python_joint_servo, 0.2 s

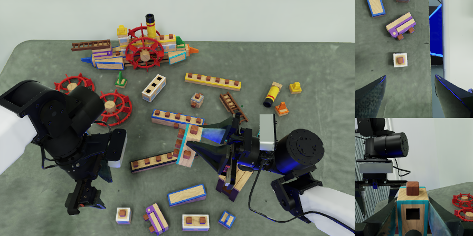R joints 22 83 34 64 -55 19, 282 -39 262, 21 97 12, 97 -20 -14, 31. L joints -28 88 84 -87 17 63, 206 137 176, -19 -26 -95, -98 4 18, 56. Camera 5 -8 708, 58 0 -81, 1 -100 0
right.servo_j([0.386, 1.446, 0.589, 1.119, -0.966, 0.330])
right.gripper.move(0.031)
left.servo_j([-0.493, 1.535, 1.459, -1.514, 0.305, 1.107])
left.gripper.move(0.056)

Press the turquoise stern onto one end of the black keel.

right.servo_j([0.438, 1.457, 0.559, 1.183, -0.929, 0.278])
right.gripper.move(0.000)
left.servo_j([-0.395, 1.486, 1.473, -1.556, 0.485, 1.270])
left.gripper.move(0.057)
